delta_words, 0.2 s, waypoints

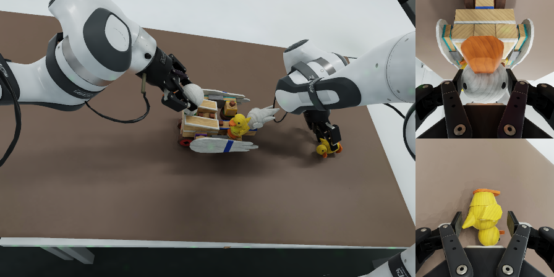R 505 680 447, 58 71 -41, 14 -57 -81, 66. L 49 527 449, 71 70 4, -6 0 100, 63. Camera 714, 14 84 53, 99 -16 0

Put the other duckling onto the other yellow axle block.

R right 6 down 4 near 1 tipaway 0 open 1 L left 2 down 11 away 3 tipleft 1 close 40
